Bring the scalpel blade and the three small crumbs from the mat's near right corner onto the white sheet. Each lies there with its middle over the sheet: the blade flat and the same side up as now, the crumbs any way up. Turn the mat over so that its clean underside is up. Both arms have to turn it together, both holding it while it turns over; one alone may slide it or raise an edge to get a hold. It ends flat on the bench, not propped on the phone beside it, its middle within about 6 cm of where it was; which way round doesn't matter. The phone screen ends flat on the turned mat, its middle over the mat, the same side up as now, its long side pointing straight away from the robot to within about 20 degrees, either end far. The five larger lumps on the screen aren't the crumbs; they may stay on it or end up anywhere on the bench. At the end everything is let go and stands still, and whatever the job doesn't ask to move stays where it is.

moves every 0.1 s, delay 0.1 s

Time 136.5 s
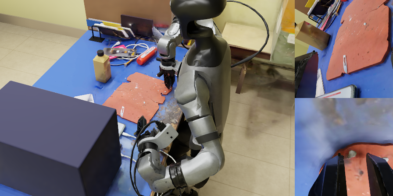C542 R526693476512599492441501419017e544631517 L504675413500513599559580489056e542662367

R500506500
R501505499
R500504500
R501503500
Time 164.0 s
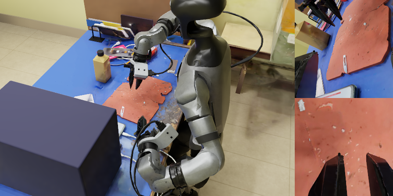C542 R494684466484595474405479479017e530634512 L504675413500513599559580489056e542662367

R554501509515465492500
R554501510515465492500
R550504511513469493500e512494505
R546507510512472493500e509498504
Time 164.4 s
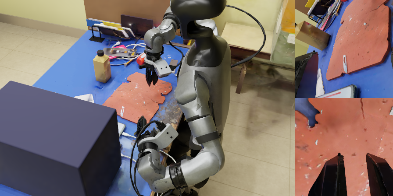C542 R513683470501599489422494438017e534629514 L504675413500513599559580489056e542662367

R533513508509480495500
R523517506506486496500
R512517504503493497500
R509515501501497497500
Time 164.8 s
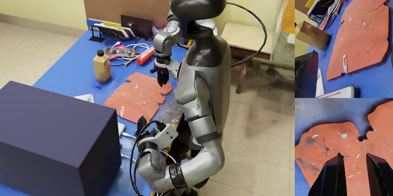C542 R519687472505600496432500426017e536629515 L504675413500513599559580489056e542662367

R505511500
R505509500
R504507500
R505506500
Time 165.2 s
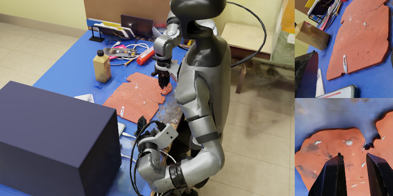C542 R519689472505600496433501426017e535631515 L504675413500513599559580489056e542662367

R505505500
R505504500
R505504500
R505504500
R505503500
R505503500
R505504500
R505504500
R505503500
R505503500
R505503500
R505504500
R505503500
R505503500
R505503500
R505503500
R506503500
R506503500
R505503500
R505504500
R505504500
R506506500499502498500
R508508499498504497500
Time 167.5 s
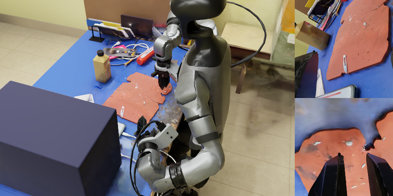C542 R519690472505600496433501426017e535631515 L504675413500513599559580489056e542662367

R508509499498505496500
R508509500499504496500
R507508500499503497500
R507507500500501497500
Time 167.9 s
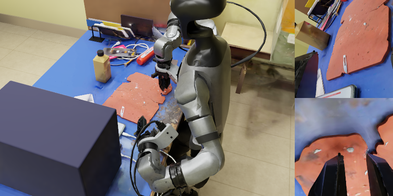C542 R520692471507600494429501430017e536632515 L504675413500513599559580489056e542662367

R506506500
R505505500
R505504500
R506503500
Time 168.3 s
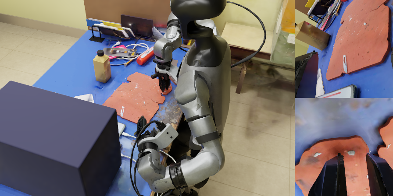C542 R520692471507600494428501430017e536633515 L504675413500513599559580489056e542662367

R506503500
R506503500
R506503500
R506503500
R506503500
R506503500
R504503500
R503502500
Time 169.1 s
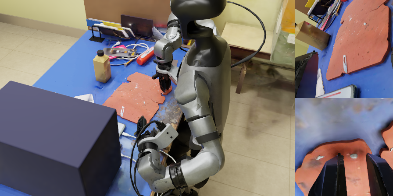C542 R521693471508599494429502430017e536633515 L504675413500513599559580489056e542662367

hold
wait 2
R500500500
R498500500
hold
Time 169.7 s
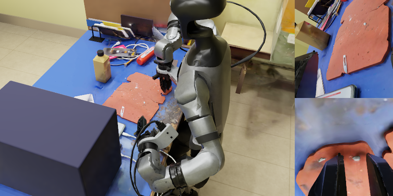C542 R521693472509599494429502430017e536633515 L504675413500513599559580489056e542662367

R498501500
R499502499
R500503499
R500504499
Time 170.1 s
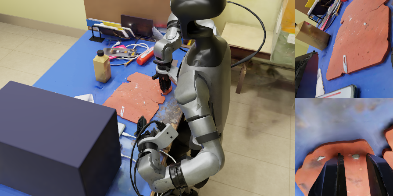C542 R521693472509599494429503430017e536634515 L504675413500513599559580489056e542662367

R499504499
R499503500
R500503499
R500503499499501500494
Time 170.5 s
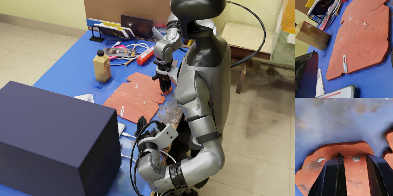C542 R521694472509599495429503429017e535634515 L504675413500513599559580489056e542662367

R500502499499501500494
R501502500499501499492
R501502501500501499495
R502502502
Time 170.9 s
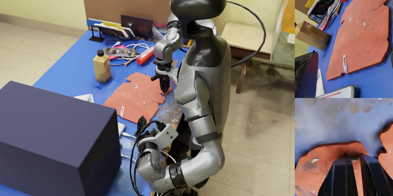C542 R520694471507599493429500429005e535634515 L504675413500513599559580489056e542662367

R503501502
R502501502
R503501502
R503501502501501498507
R503501502
R503501502
R503501502
R503501502
R503501502
R502501502
R502501502
R502501501
R502501501
R502501501
R502501501
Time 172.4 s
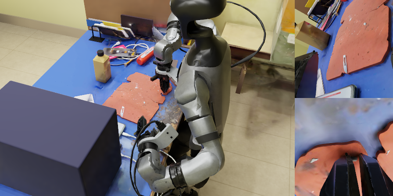C542 R520694471507600493429500429005e535634514 L504675413500513599559580489056e542662367

R502501501
R502500502
R502500502
R502499501
R502498501
R501496501
R500494500
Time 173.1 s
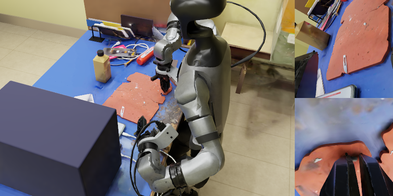C542 R521694472510599495428503431005e536634515 L504675413500513599559580489056e542662367

R498492498
R496490496498499503500
R495492497498499503500
R495495497498499503500
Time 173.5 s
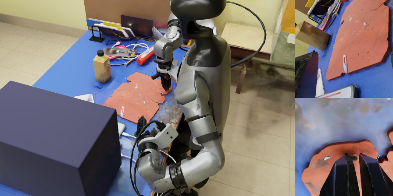C542 R522692472511599495428504431005e536633515 L504675413500513599559580489056e542662367

R495497497498498502500
R495497497499499502500
R495497497499499503500
R495497497499499503500
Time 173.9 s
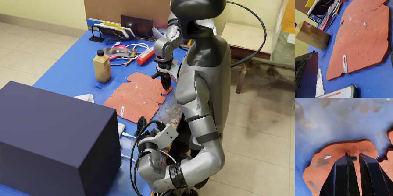C542 R522692472511599495428505431005e536632515 L504675413500513599559580489056e542662367

R495497496498498503500
R494498497498499503500
R494498497499499503500
R494497497499499503500
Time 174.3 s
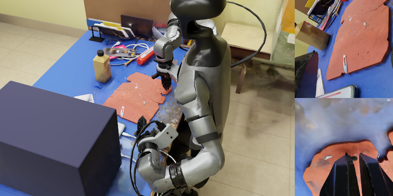C542 R522692472511599495428504431005e536632515 L504675413500513599559580489056e542662367

R494497497499499503500
R495497497498499503500
R495498497498499503500
R490495496497502504500
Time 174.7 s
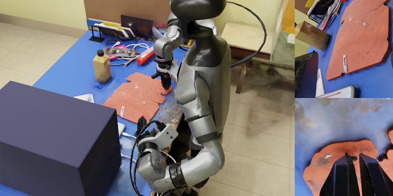C542 R522691472511599495428505431005e536632515 L504675413500513599559580489056e542662367

R486492494496505504500
R471492491492515506500
R458493489489523509500
R447494487486531510500
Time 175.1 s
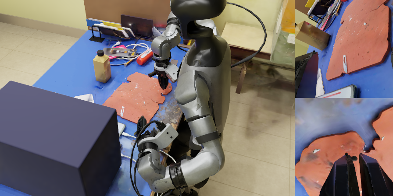C542 R515690471506599487418498443005e535633514 L504675413500513599559580489056e542662367

R443495486485534511500
R440495487485536512500
R438494488485537512500
R436492490485537512500
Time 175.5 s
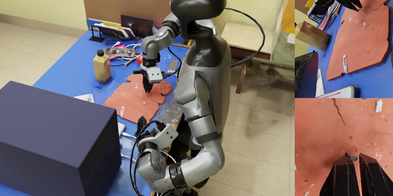C542 R496691465487595470402482488005e531641511 L504675413500513599559580489056e542662367

R436491491485537512500
R436491492486538513500e485531478
R436490494486538513500e484532472
R434489497487539514500
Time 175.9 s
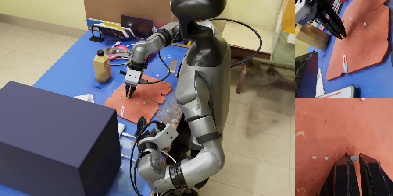C542 R480692459468588464406478527005e526650504 L504675413500513599559580489056e542662367

R432487501488540514500
R435488500487539513500
R436490503488539512500
R443493504490534510500
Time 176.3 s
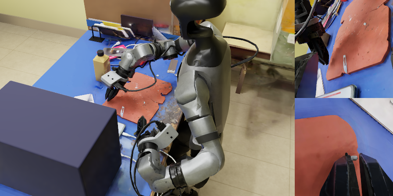C542 R458691455443577472435478572005e521659488 L504675413500513599559580489056e542662367

R451497504492529509500
R464496506496518508500
R474494505499510507500
R483490504501504506500
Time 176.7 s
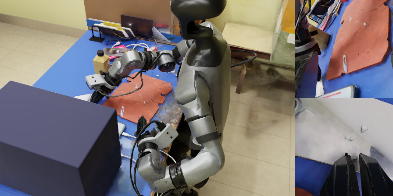C542 R449694457436574480452481585005e518661479 L504675413500513599559580489056e542662367

R489489500502501505500
R492488499502500505514
R493488499502500505512
R493489498501500505506
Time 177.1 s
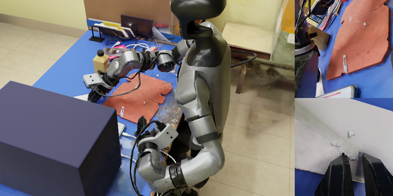C542 R447693457434573481453480586017e518660479 L504675413500513599559580489056e542662367

R494489498501500504500
R494489498501500504500
R494489498501500504500
R494489498501500504500
R494489498501500504500
R494490498501499504500
